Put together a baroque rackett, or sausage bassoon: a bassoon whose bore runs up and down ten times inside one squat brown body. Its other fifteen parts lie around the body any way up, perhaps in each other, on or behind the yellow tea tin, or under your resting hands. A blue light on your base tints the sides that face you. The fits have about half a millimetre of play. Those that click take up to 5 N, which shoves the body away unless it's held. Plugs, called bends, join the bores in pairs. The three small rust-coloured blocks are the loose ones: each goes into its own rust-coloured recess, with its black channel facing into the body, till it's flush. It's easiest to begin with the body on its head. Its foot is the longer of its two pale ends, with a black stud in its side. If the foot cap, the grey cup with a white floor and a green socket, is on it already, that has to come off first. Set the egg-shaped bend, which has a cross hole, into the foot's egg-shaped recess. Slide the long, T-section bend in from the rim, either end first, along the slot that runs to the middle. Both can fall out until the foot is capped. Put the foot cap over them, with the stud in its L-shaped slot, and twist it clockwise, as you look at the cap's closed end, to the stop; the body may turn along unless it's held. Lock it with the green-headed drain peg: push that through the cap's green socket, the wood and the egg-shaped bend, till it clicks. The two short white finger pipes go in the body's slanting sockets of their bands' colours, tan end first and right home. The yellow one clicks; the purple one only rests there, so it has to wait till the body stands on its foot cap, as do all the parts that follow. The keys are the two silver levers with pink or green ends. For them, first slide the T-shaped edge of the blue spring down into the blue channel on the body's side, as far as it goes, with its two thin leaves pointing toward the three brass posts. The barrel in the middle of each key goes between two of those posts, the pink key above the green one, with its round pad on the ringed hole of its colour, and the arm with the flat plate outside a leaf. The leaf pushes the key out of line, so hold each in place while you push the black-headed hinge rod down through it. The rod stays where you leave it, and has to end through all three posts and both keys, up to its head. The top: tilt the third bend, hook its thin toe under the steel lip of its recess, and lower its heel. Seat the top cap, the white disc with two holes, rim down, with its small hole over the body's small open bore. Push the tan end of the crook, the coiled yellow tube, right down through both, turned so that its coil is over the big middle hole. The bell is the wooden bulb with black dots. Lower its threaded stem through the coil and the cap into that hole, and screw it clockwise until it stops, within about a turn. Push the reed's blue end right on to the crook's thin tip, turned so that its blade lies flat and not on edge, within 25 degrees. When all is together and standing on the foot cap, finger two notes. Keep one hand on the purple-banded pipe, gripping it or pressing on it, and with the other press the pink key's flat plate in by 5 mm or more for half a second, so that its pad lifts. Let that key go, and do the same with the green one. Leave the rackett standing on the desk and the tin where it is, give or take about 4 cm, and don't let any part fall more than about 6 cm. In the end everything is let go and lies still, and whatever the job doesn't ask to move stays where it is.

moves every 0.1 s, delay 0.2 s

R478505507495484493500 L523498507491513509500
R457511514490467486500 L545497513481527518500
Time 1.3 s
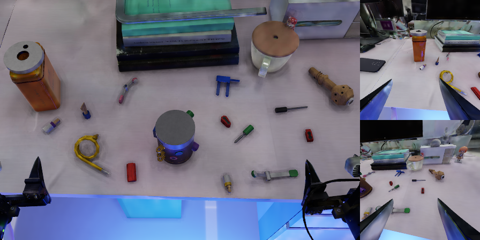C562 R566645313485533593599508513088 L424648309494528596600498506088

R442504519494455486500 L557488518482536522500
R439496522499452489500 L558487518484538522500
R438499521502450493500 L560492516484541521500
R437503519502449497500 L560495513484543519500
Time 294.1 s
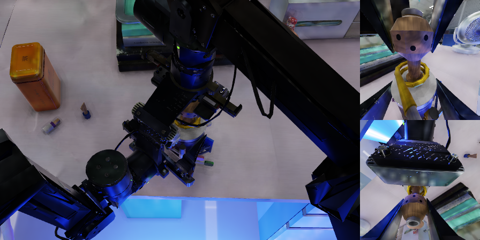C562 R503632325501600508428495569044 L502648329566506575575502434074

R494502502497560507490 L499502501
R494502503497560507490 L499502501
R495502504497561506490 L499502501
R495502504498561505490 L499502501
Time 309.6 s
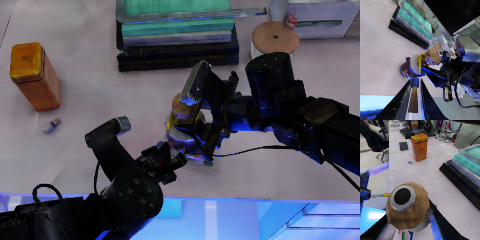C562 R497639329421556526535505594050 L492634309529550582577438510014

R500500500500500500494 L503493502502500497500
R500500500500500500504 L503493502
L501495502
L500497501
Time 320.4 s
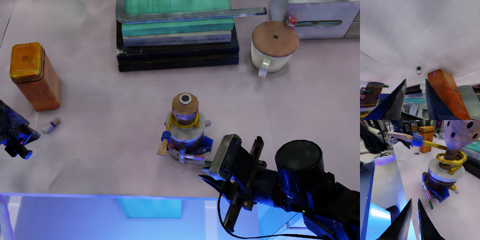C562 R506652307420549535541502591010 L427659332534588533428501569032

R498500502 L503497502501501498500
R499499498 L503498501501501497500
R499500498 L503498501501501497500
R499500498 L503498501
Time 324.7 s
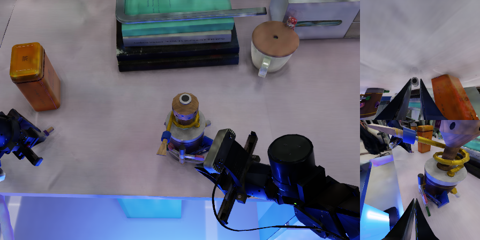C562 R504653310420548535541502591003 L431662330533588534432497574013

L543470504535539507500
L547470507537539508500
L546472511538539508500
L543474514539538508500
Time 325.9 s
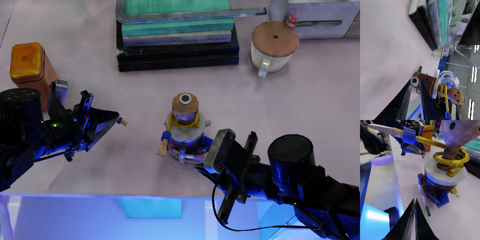C562 R504653310420548535541502591003 L470652333568550554546414522013

L535481505532519502500
L533486499519511499500
L526490496510506497500
L518491496508503497500
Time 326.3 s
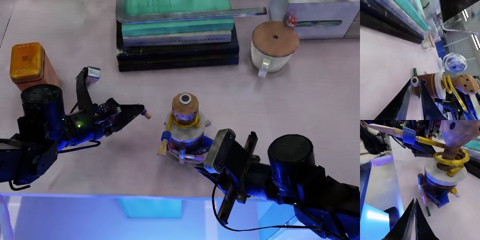C562 R504653310420548535541502591003 L481652337578536551553418476013

L510489498507503496500
L507487500506503496500
L505486500506503496500
L505486500506503496500
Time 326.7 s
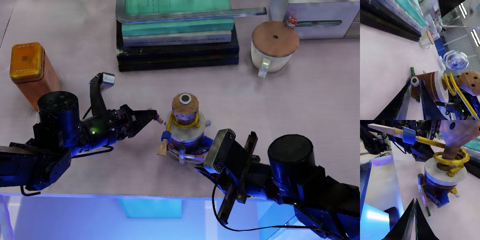C562 R504653310420548535541502591003 L486653336579535551553419473013

L505485500505504496500
L505485500505504497500
L505488499504503497500
L503492500503502498500
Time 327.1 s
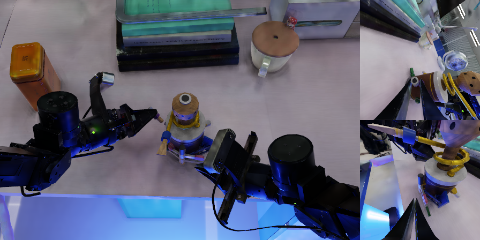C562 R504653310420548535541502591003 L486652336579533551552419472013

L502495500
L501498499
hold
hold
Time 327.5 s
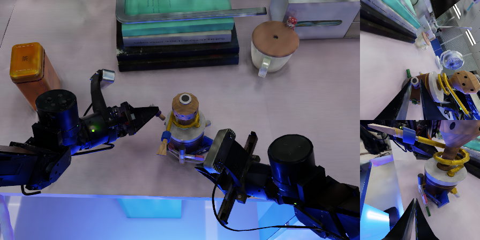C562 R504653310420548535541502591003 L487650336581530550549419468013

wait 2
L501500500
L502501500
L502502499
L502502499
L501503500
L500503500
L499504500
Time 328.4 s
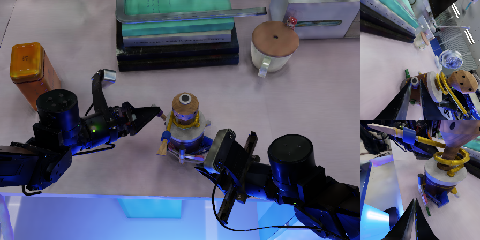C562 R504653310420548535541502591003 L488649336582529550549419467013

L499504500
L499503500
L500502500
L500502500
hold
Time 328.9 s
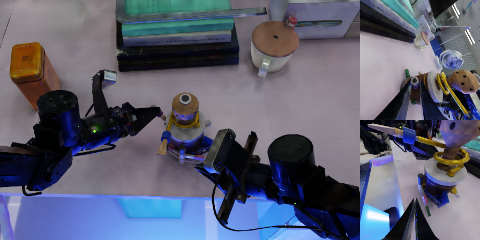C562 R504653310420548535541502591003 L488650335581529550549419467013

hold
hold
hold
L500501501
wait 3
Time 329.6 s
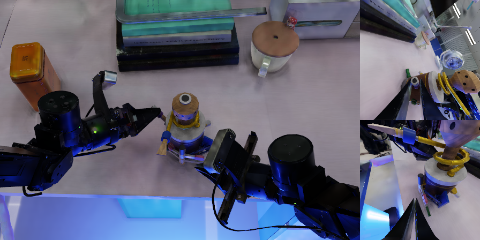C562 R504653310420548535541502591003 L488651335581530550549419468013

hold
hold
hold
L500499500
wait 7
L501500499
hold
L502501499
L502501498
L502502498
L502503498
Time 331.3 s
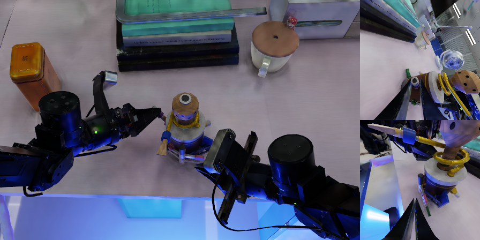C562 R504653310420548535541502591003 L488651335581530550549419468013

L502503498
L501503498
L500503498
L500504498
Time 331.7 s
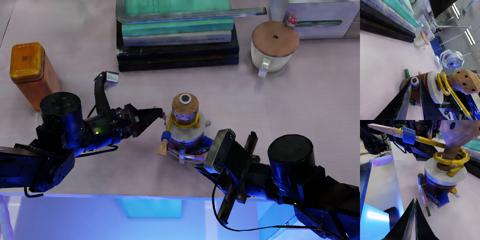C562 R504653310420548535541502591003 L489650335581529551549419467013

L501503498
L501503499
L501503499
L501502498
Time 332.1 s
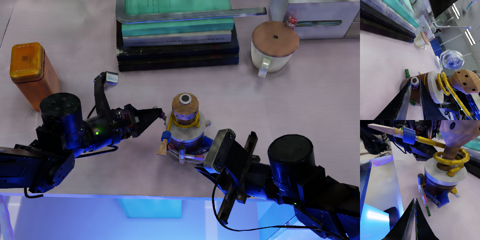C562 R504653310420548535541502591003 L489650335581529551549419467013

L501502498
L501502498
L500502498
L500502498
L500502498
L501502498
L500502499
L500502499
L500502499
L501502498
L501503498
L502503498
L502504497
hold
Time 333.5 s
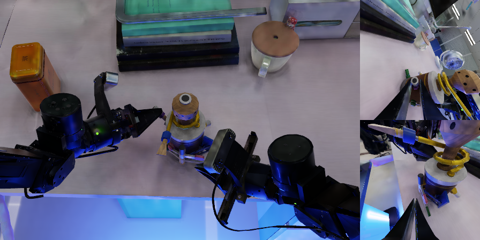C562 R504653310420548535541502591003 L489651335581529551549419468013

L498497503
L498496504
L498496504
L498497504
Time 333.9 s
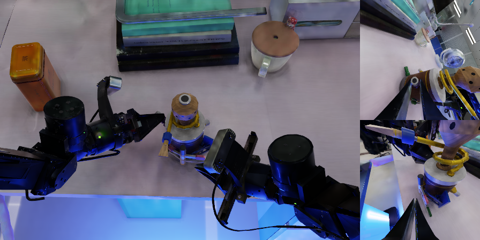C562 R504653310420548535541502591003 L490652334582530549549419468013

L498497504
L498497504
L499497503
L499497503
L499497503
L499497503
L499497503
L499498502
L499498502
L500498502
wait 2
L501500500501499500500
L502501499
L502502498501499500500
L503503496501499500500
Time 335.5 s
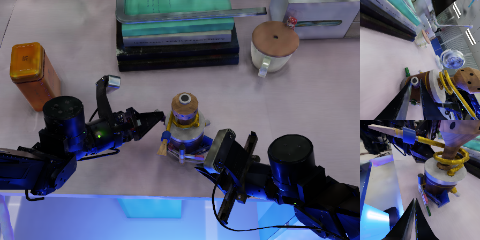C562 R504653310420548535541502591003 L489652334581529551550419468013

L503504496
L504504495500500500500
L503503496
L502503496
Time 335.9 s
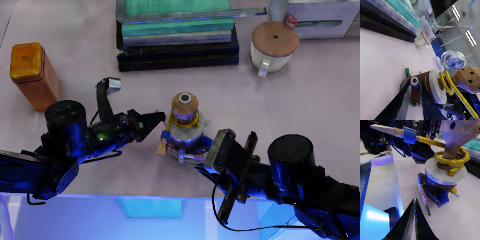C562 R504653310420548535541502591003 L490652334580528554550420467013

L502503497
L502503497
L502503496
L502503496
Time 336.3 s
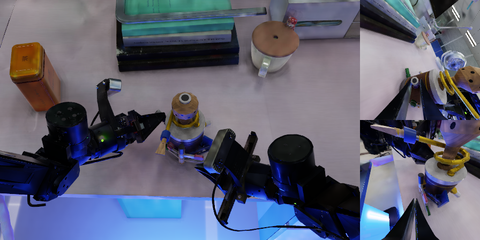C562 R504653310420548535541502591003 L490652334579528554550420467013

L502503497
L502502497
L502502497
L502502497
L501502497
L501502497
L501502497
L501502497
L501502497
L501502498
L501502498
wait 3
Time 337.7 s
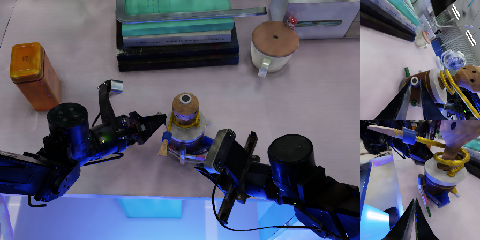C562 R504653310420548535541502591003 L491653333580528553550420467013

R502500504500499500500
R503500507500498501500
R502499506
R500498505
R500498506
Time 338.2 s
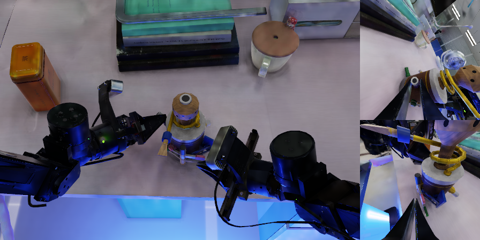C562 R505654311419548534540503591003 L491653333580528553550420467013

R501499507
R501499507 L500500500
R500499507
R501500507 L500501500
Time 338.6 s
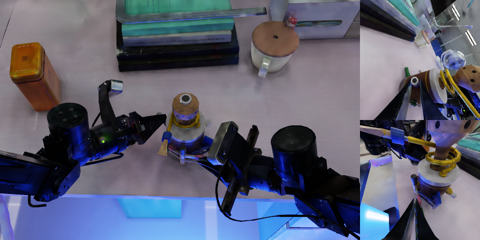C562 R505654313419548534540503592003 L491653333580528553550420467013

R501500505 L501501500
R501500502 L501500500
hold
hold
